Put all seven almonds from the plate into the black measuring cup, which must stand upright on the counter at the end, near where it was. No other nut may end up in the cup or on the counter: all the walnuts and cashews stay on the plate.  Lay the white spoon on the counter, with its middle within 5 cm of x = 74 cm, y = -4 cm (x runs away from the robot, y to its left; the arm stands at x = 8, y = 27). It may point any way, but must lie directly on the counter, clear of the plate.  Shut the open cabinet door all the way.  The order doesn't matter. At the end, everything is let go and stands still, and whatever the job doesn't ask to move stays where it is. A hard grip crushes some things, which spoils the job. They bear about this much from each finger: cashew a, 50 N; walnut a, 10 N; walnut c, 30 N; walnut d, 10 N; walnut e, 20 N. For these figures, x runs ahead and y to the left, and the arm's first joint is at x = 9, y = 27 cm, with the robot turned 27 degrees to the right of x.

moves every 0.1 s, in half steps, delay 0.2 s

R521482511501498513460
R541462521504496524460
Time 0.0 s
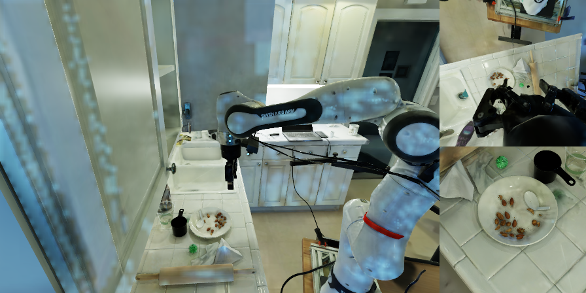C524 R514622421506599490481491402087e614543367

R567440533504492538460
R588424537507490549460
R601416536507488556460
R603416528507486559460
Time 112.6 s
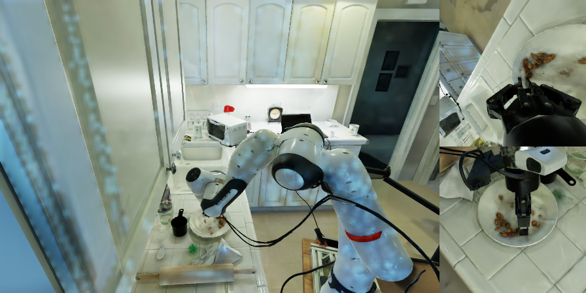C524 R498693465527588539443547433016e556566378

R511498502506500502500
R511498502506500502500
R511498502506500502500
R511498502506500502500
R510498499
R507498497
R502496497
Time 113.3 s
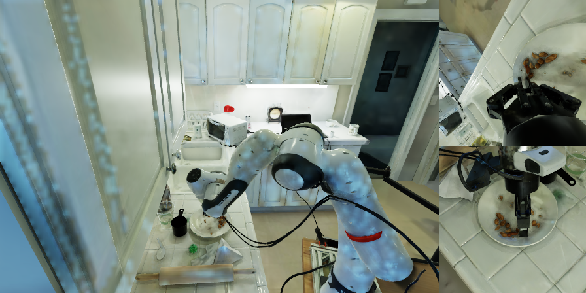C524 R499693465526587541442549434016e556566378

R500494496
R501494498
R501494498
R501494498
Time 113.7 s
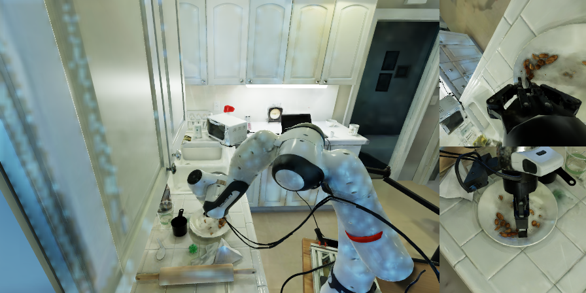C524 R500693465526587542442549435016e556566377

R501494498
R501494498
R501494498
R501494498
R501496498
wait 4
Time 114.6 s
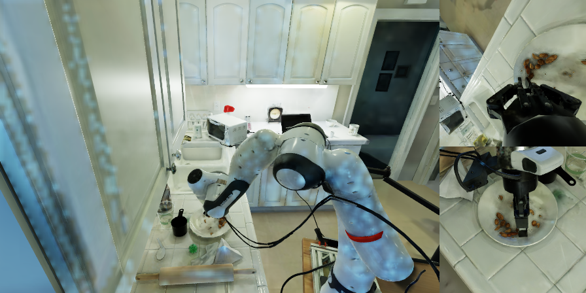C524 R499693465526587542442549435016e557566377

R503504502
R505510503
R506514506
R506516509
R504516512
R501516513
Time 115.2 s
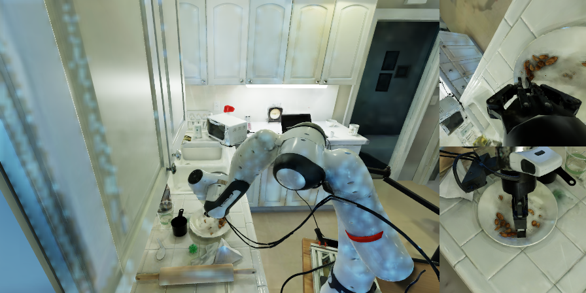C524 R501693465526587542442549435016e557566377

R495518508496498502500
R489518502491498506500
R486520496486498510500
R485522490480498513500
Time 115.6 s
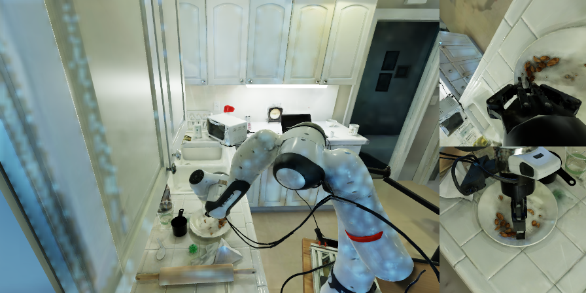C524 R501694465526587541442548435016e557566378

R486520484475498513500
R489514484474498512500
R494512480474498507500
R497512479478498505500
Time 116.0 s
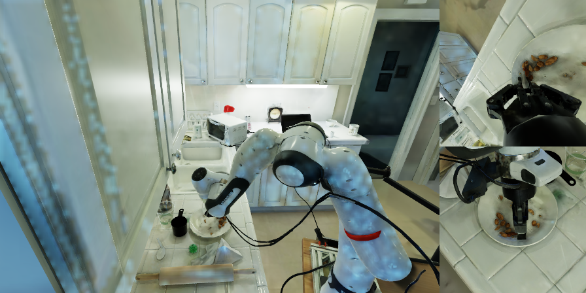C524 R500696464521591534439540432016e558565381

R501510479481498500500
R507508478485500498500
R510506478485500493500
R512504477487500491500
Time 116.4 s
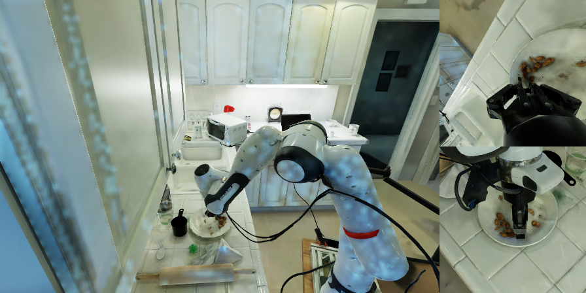C524 R500697463519594529439535429016e559565383

R507504481488500492500
R504502486489500495500
R500502488490500496500
R499500490491500499500
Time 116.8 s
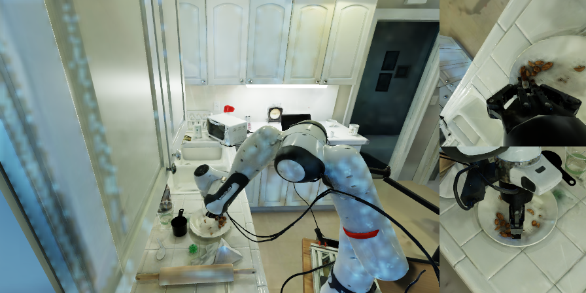C524 R502698462522594527439535429016e560565383

R496500491491500499500
R496500491491500499500
R496502491491500499500
R498502492491500499500
R498502492491500499500
R498502492491500499500
R498502492491500499500
R498502492491500499500
R497500493492500497500
R497500498
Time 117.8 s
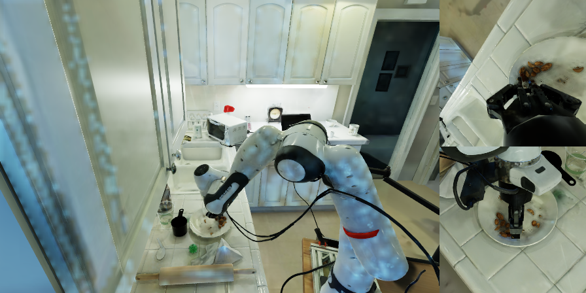C524 R502698461522594525439534428016e560565383

R496500500
R496500500
hold
hold
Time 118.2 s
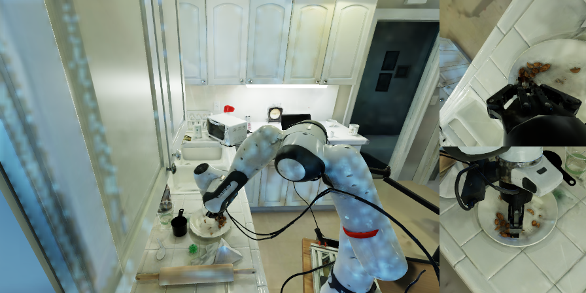C524 R502697460523595523439533428016e560565383

hold
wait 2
R498502503
R499504502
R499504502
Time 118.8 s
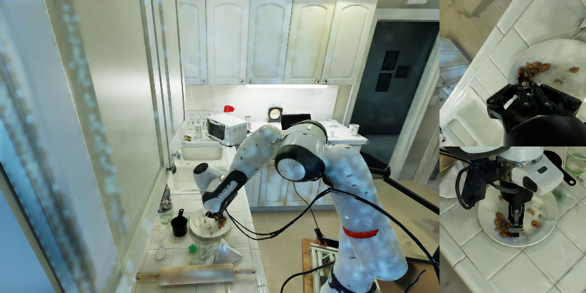C524 R502697460523595523439532427016e560565383

R499504502
R499504502
R501504503
R501504503
R499504502
R499504502
R499504502
R499504502
R499504502
R499504502
R499504502
R499504502
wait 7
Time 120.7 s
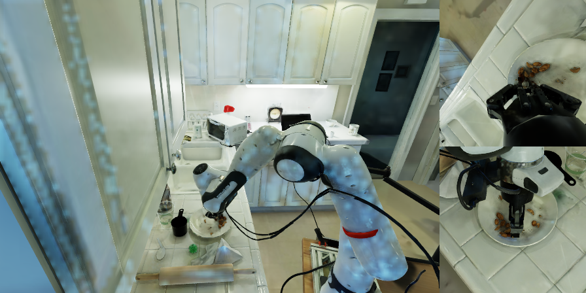C524 R502698460524594523439533427016e559565384

hold
R500498500502500501483
R500498500502500501483
R500498500502500501486
R500498500502500501494
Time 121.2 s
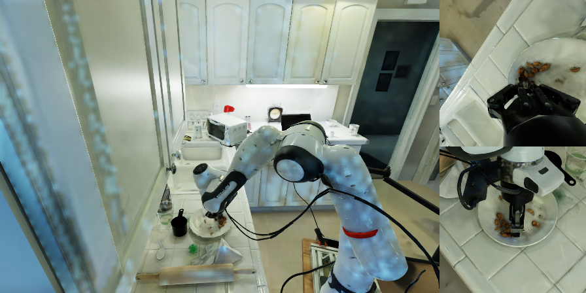C524 R502698460523594523439533427006e559565384

R500498500502500501494
R500498500502500501494
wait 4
R493478493
R487456487
R465442477497500505494
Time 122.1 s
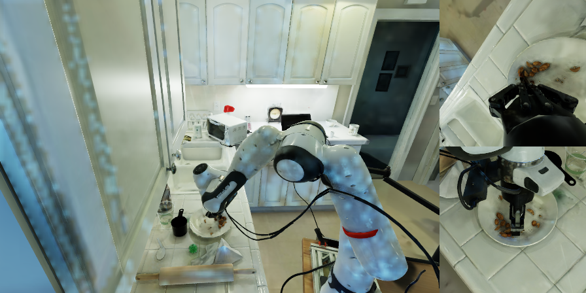C524 R501698460523595523440533427006e560565383

R447436468491502506494
R448444467490504505494
R439450461487504506494
R432458459484502506494
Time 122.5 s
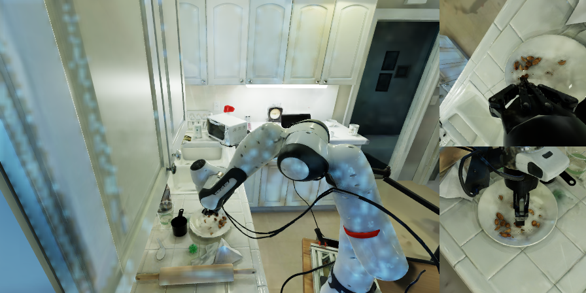C524 R494690458519596523438529427006e561563382

R426460455483502508494
R443470466485500505494
R442472468485500505494
R438474467484500506494
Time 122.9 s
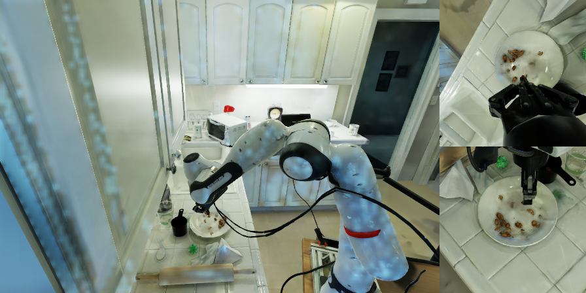C524 R483684452513597518435522427006e561563381

R426474464481500507494
R441484474485498505494
R435492475485498505494
R429500474484500506494
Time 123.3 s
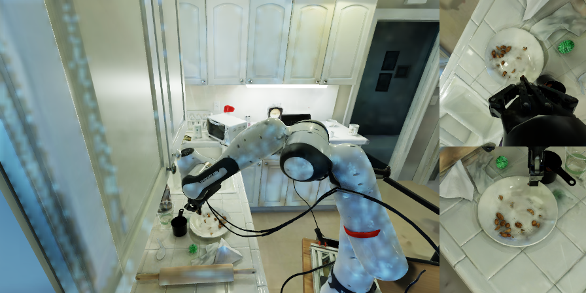C524 R474679447508599513434515426006e560564381

R416502468481500507494
R433504474483498504494
R431510475485498505494
R426514474484498506494
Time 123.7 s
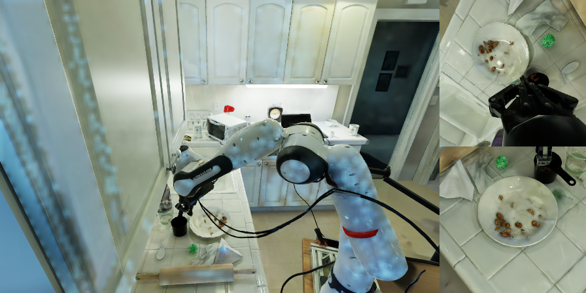C524 R464677442503600507433508427006e558566382

R439514477485498505494
R455526485487498501494
R472536492491498499494
R486548496491498499494
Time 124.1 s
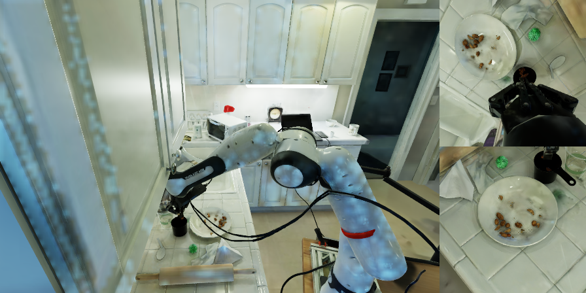C524 R455678438499600504432502427006e554570383

R492552497492498497494
R494550498493498500494
R492536502494496501494
R492530502496496502494
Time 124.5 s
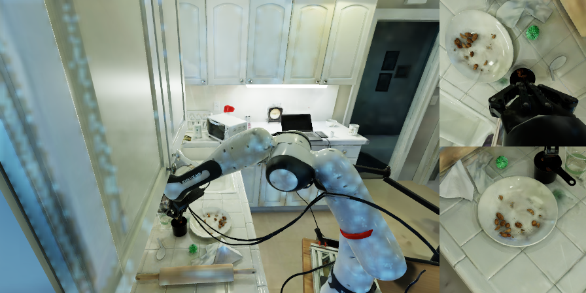C524 R454684437501600502432502427006e552573383

R493526500496496502494
R493526500495498504494
R496528500493498503494
R497530498494498501494
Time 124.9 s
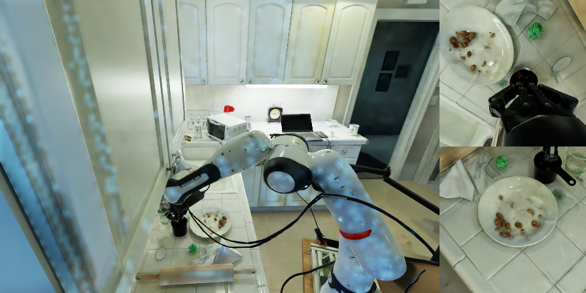C524 R454687438501600502432502427006e550574384

R499530497494496501494
R497526498496496502494
R497520498495496504494
R497514498495498504494
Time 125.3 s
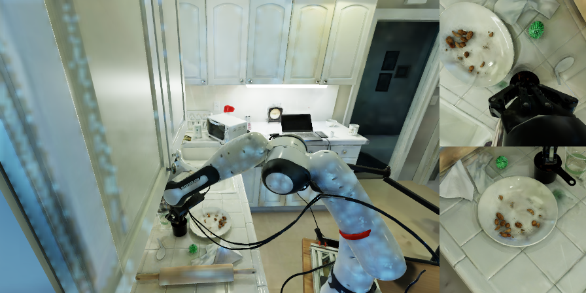C524 R454690438501600502432502426006e550575384

R499510497496498502494
R499510497
R499510497
R499510497
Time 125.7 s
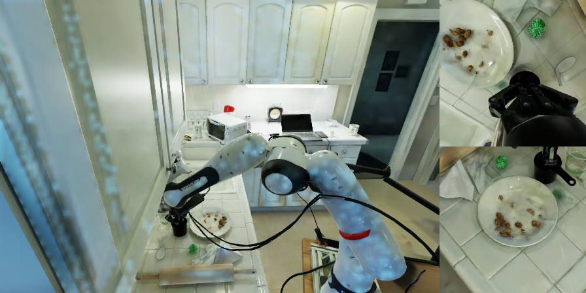C524 R454691438501600502432502426006e549576384

R499510497
R499510497
R499508497
R498506499
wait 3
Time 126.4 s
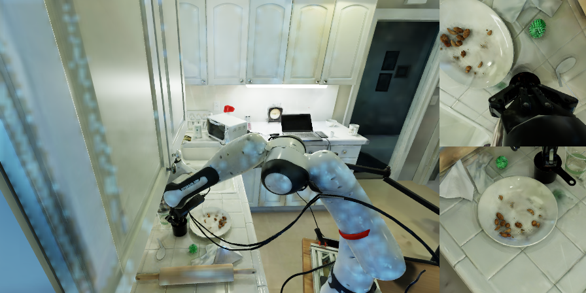C524 R454692437500600501433501426006e549576385

hold
hold
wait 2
R500500500499500502514
R500500500500500500511
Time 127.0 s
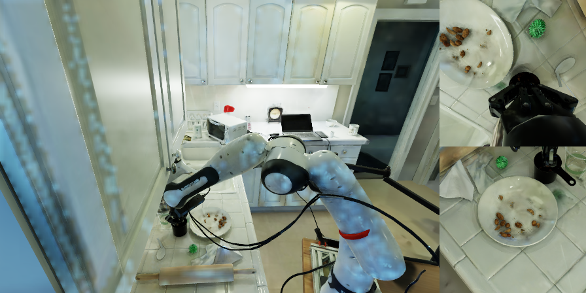C524 R454692437500600500433500426006e549576385

R500500500500500500510
hold
hold
hold
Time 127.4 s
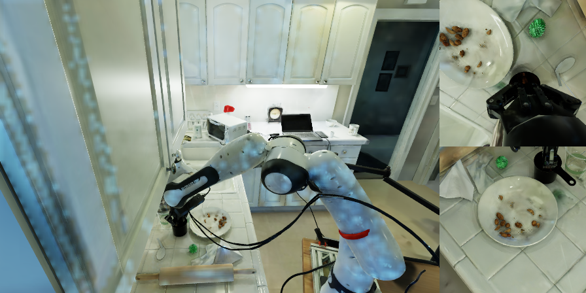C524 R454692437500600500433500426016e549576385

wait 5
R503474499
R506448499
R514424500
R523406501499502497500
R553418510505516492500
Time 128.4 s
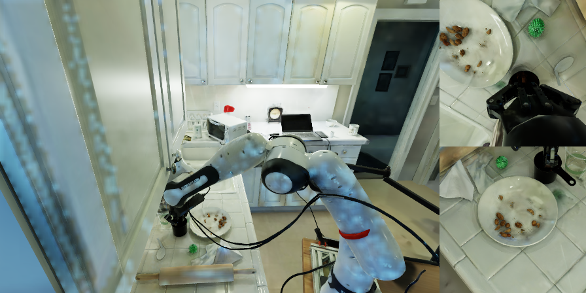C524 R453689438498600500433499426016e551575385

R578440523513530487500
R600468533518542483500
R610484532522548481500
R613494532522550481500
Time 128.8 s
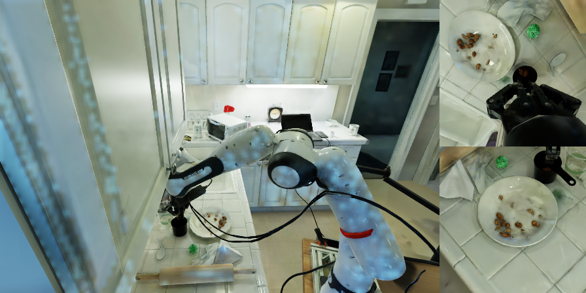C524 R458680442500600504426503433016e554570383

R611496531524552485500
R607500533524552485500
R604502533526552486500
R602508534526552488500
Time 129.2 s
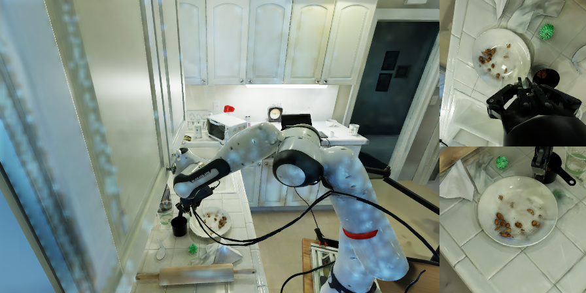C524 R472681447511599512413515453016e557567381

R599512535526552488500
R596514535526552488500
R593514536526550488500
R568506527521536492500
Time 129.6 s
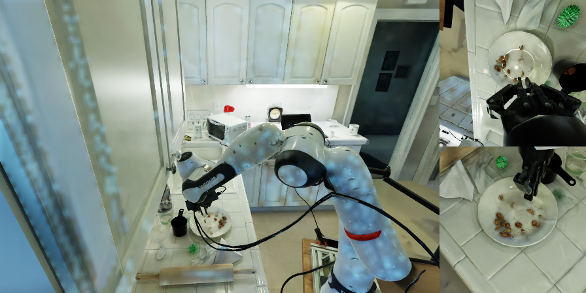C524 R486685453521596518406525478016e558565379

R560506524520532491500
R553506524520530491500
R552506526520530491500
R544504521517524492500
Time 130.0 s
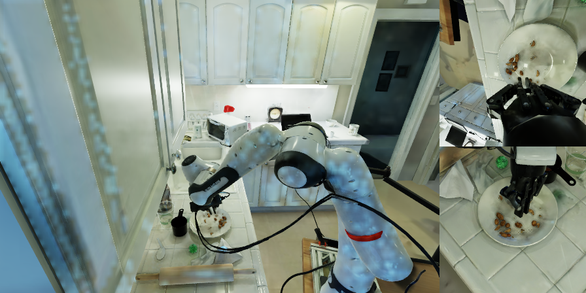C524 R495687457528594521405530496016e557565378

R536508518514520493500
R530508517513514494500
R526508514510512495500
R524508515510508495500
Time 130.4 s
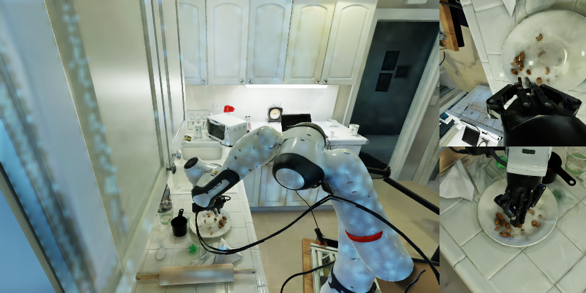C524 R500689459532592521405532506016e556566378

R519506515510508495500
R519506515511508498500
R518508516511508498500
R516504512511506498500
